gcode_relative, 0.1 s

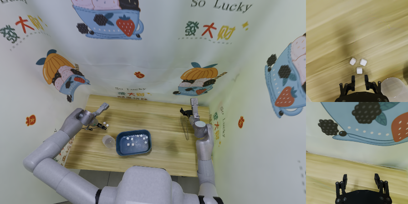R 563 -228 142, 79 14 -60, 17 -99 -1, 70. L 428 391 52, 13 -6 -99, -42 -91 0, 25. Camera 74 -11 1181, 46 3 -89, 6 -100 0

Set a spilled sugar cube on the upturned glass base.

T2 G91 G1 X0.5 Y-1.3 Z-6.8 A0.0 B0.0 C0.0 S25.9
